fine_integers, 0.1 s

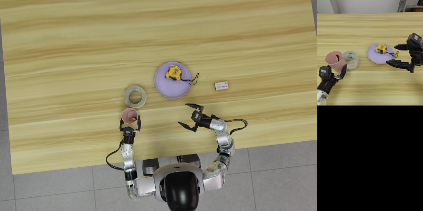R 275 -60 233, 41 80 -43, -87 48 6, 83. L 292 183 131, 98 -20 -10, 20 98 -2, 66. Camera 246 58 1412, 7 -1 -100, -10 -100 0
27514,-6044,23253,-10323,18257,7284,8265,29203,18337,13078,1514,16652,-1637,6623

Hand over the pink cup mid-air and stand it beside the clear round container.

27647,-6112,23265,-10288,18268,7190,8420,28876,20189,10256,724,16768,-793,2508
